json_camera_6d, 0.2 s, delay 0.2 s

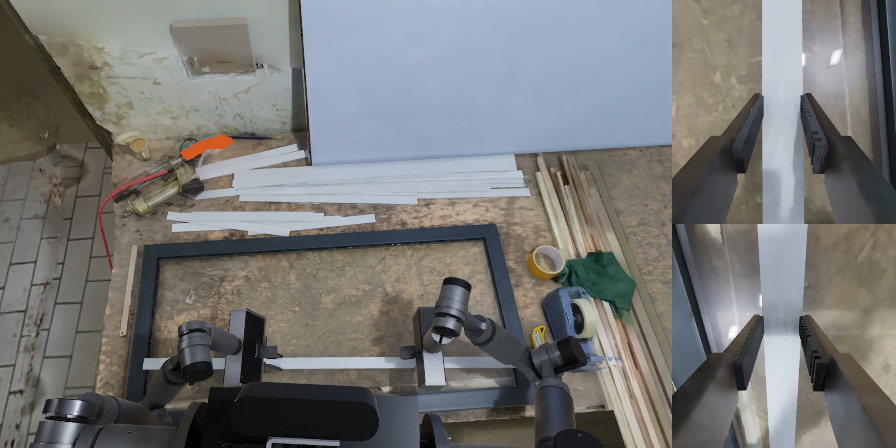R 192 325 1148, -3 45 89, -1 -89 45, 24. L -137 327 1145, 42 42 81, 0 89 -46, 24. Camera 1221, 0 -46 -89
{"right": {"position": [0.192, 0.325, 1.148], "rotation": [-1.000, -0.003, -0.027, -0.009, -0.891, 0.454], "gripper": 0.024}, "left": {"position": [-0.137, 0.327, 1.145], "rotation": [0.909, -0.196, -0.368, 0.003, 0.886, -0.464], "gripper": 0.024}}

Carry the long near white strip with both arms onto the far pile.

{"right": {"position": [0.193, 0.308, 1.151], "rotation": [-1.000, 0.000, -0.027, -0.012, -0.899, 0.437], "gripper": 0.000}, "left": {"position": [-0.136, 0.312, 1.148], "rotation": [0.908, -0.193, -0.372, 0.008, 0.896, -0.444], "gripper": 0.000}}
